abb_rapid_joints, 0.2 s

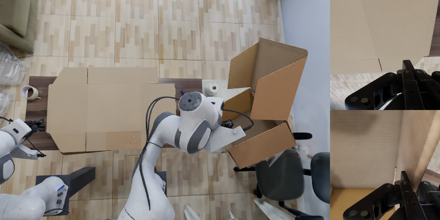R joints -52 -32 23 -125 -29 100 -51, 301 -600 493, -28 -58 -76, -43 78 -44, 10. L joints -9 -50 -3 -164 -6 140 -2, 384 226 326, 43 -11 -89, 13 99 -6, 0. Camera 293 -276 1250, 15 -10 -98, -2 -99 10
T_ROB_R: MoveAbsJ [-51.7,-32.1,22.9,-125.3,-28.7,100.0,-50.5], vmax, fine, tool0;
T_ROB_R: g_MoveTo 10.1;
T_ROB_L: MoveAbsJ [-8.8,-50.4,-2.7,-164.1,-6.1,140.4,-1.9], vmax, fine, tool0;
T_ROB_L: g_MoveTo 0.0;

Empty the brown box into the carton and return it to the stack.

T_ROB_R: MoveAbsJ [-56.4,-24.7,25.5,-119.4,-36.8,96.3,-48.0], vmax, fine, tool0;
T_ROB_R: g_MoveTo 0.0;
